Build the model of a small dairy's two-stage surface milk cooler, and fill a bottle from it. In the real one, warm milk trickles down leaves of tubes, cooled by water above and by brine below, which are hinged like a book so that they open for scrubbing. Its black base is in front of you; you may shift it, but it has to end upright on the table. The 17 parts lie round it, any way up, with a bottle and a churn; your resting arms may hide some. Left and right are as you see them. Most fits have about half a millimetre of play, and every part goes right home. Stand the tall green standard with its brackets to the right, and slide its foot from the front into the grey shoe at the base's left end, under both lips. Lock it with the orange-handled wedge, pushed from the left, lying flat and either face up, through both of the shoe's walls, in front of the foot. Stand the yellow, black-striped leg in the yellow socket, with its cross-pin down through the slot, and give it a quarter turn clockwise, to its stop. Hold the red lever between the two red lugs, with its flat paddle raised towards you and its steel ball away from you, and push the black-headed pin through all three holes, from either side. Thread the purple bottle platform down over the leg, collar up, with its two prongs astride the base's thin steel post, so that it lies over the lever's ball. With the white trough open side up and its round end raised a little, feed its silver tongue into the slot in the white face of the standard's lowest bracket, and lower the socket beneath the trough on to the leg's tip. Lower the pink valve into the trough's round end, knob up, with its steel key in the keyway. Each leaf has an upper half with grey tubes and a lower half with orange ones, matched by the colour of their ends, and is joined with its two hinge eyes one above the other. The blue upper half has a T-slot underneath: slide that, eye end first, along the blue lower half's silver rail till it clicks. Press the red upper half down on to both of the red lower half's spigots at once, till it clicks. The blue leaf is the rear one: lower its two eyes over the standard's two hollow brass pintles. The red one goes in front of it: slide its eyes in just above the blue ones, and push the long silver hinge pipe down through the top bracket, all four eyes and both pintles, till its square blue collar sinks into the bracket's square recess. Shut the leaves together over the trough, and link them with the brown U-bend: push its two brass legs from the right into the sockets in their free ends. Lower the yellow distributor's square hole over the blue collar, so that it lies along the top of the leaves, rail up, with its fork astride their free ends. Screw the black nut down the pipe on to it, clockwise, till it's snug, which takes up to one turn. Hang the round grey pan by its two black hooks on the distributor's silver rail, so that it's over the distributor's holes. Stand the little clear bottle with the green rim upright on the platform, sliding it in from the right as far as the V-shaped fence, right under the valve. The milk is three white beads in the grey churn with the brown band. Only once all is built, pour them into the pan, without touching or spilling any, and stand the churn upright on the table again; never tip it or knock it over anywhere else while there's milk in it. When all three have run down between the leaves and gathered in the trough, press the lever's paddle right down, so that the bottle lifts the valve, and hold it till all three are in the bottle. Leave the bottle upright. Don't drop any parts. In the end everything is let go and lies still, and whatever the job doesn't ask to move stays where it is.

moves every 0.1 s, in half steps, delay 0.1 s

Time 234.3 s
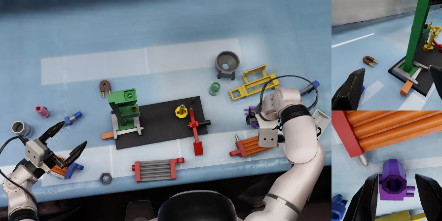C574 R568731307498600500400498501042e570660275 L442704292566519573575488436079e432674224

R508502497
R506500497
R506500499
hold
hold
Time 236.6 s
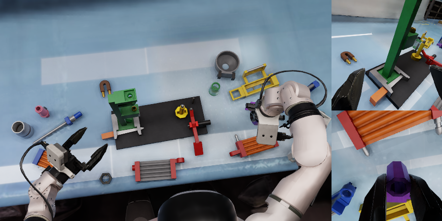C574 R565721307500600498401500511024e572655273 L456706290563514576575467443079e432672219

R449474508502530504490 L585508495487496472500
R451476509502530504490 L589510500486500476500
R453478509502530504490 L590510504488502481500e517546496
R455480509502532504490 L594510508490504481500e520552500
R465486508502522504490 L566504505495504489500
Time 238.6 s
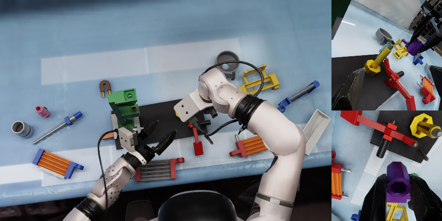C574 R526708312500600499449501586024e555650280 L501711298569509572558434452079e445694228

R458474512502534504490 L510494497
R465480510502528504490 L508496497
R465482510504526504490 L506496499
R461484510504524504490e458490497 L504496498
R469482511504522504490e462490496
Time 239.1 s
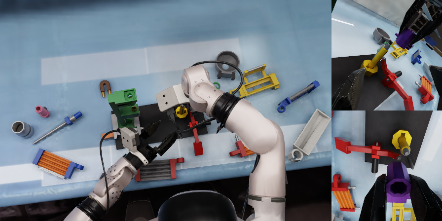C574 R517706313500600499471501596024e545650281 L503711298570508571557434451079e445695228

R483486508502514502490
R491496507502510502490
R491502507504506502490
R489506505504506502490
R491508505502506502490
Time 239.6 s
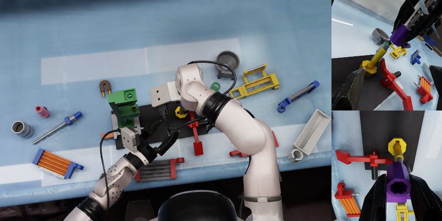C574 R514706313500600499479501598024e540650280 L503710298570508571557434451079e445695228

R489508505502506502490
R491502505
R493498505
R495494506
R496494504
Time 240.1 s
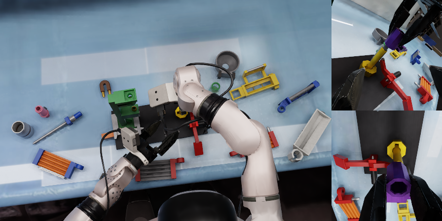C574 R513709313500600499482501598024e539652281 L503710298570508571557434451079e445695228

R496494504
R496494504
R496494504
R498494502
R498496502
R498496500
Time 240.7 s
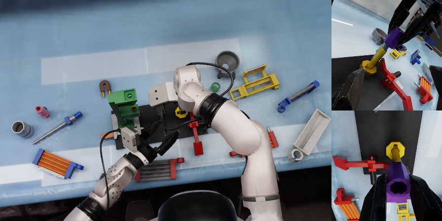C574 R513708314499600500482500598024e539652280 L503710298570508571557434451079e445695228

hold
hold
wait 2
R502506502
R502512502
R502516502
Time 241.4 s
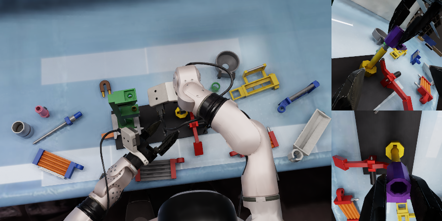C574 R513708314499600501482499598024e539651280 L503710298570508571557434451079e445695228

R500520500
R500514500
R502508500
R502506498
R502506498
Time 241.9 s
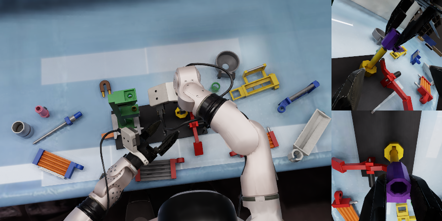C574 R513710314498600501483499599024e538653281 L503710298570508571557434451079e445695228

R502506498
R502506498
R502504498
hold
hold
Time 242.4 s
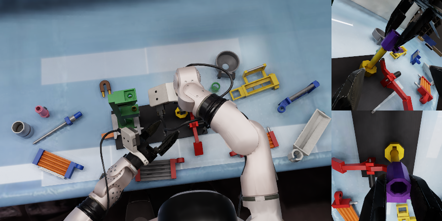C574 R513711314498600500483500598024e538653281 L503710298570508571557434451079e445695228

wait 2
R500502502
R500504502
R500506502
R500506500
R500508500
R500508502
R500506500
